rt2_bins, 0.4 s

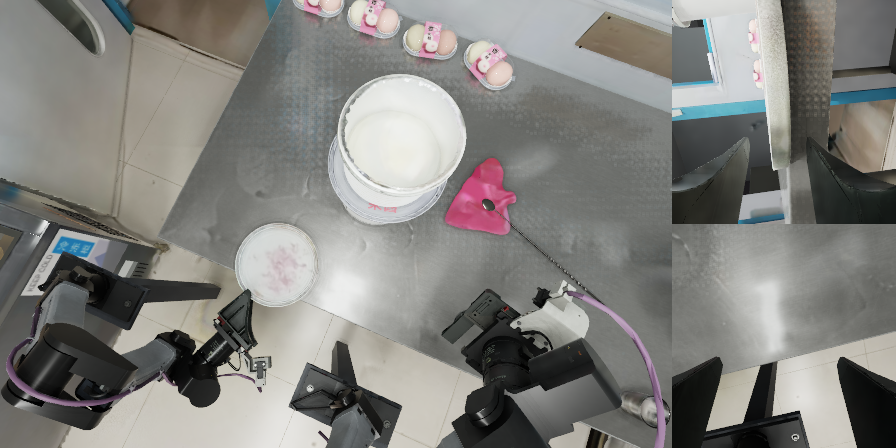R 243 -436 238, 55 -14 -82, -26 -97 0, 86. L 118 -17 10, 92 -37 -13, -12 5 -99, 42. Camera 208 -192 824, 17 7 -98, 40 -92 0

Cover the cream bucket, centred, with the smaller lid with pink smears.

0 128 128 128 128 128 128 0 128 128 128 128 128 127 255
